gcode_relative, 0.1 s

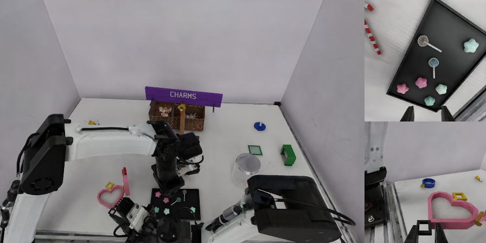R 78 156 141, 42 91 -4, 91 -42 4, 16. L 188 26 80, 0 -2 -100, -87 -50 2, 28. Camera -163 -11 691, 75 0 -67, 2 -100 2

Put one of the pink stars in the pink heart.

T1 G91 G1 X0.0 Y0.0 Z0.0 A0.0 B0.0 C0.0 S3.6
T2 G91 G1 X-0.2 Y1.5 Z-1.8 A0.2 B0.2 C0.1 S27.7
